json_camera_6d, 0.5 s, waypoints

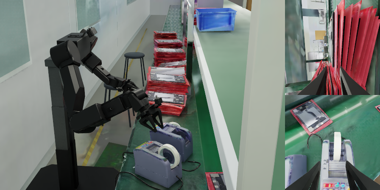R 68 144 1425, 55 82 -17, -63 27 -73, 46. L -37 -34 2259, 88 33 -33, -19 90 39, 23. Camera 857, 0 -94 -34
{"right": {"position": [0.068, 0.144, 1.425], "rotation": [0.545, -0.510, -0.666, -0.630, 0.275, -0.726], "gripper": 0.046}, "left": {"position": [-0.037, -0.034, 2.259], "rotation": [-0.429, 0.281, -0.859, -0.187, 0.902, 0.388], "gripper": 0.023}}

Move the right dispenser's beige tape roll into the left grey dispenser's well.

{"right": {"position": [0.078, 0.164, 1.400], "rotation": [0.528, -0.506, -0.682, -0.663, 0.256, -0.704], "gripper": 0.048}, "left": {"position": [-0.037, -0.034, 2.259], "rotation": [-0.428, 0.281, -0.859, -0.186, 0.903, 0.388], "gripper": 0.024}}
